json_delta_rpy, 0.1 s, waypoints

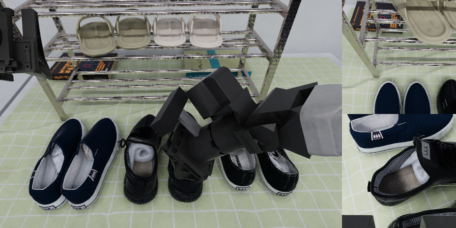R 224 6 91, 19 63 -75, 93 -35 -6, 12. L 334 297 266, 74 -1 -68, 1 -100 3, 73. Camera 2 28 484, 72 -1 -70, -2 -100 -1

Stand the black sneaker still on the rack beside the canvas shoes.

{"right": {"position": {"x": -6.0, "y": -3.9, "z": -7.8}, "rotation": {"roll": -0.3, "pitch": -0.1, "yaw": 0.1}, "grip": 0.00}, "left": {"position": {"x": -0.1, "y": 0.0, "z": -0.4}, "rotation": {"roll": 0.0, "pitch": 0.1, "yaw": 0.0}}}
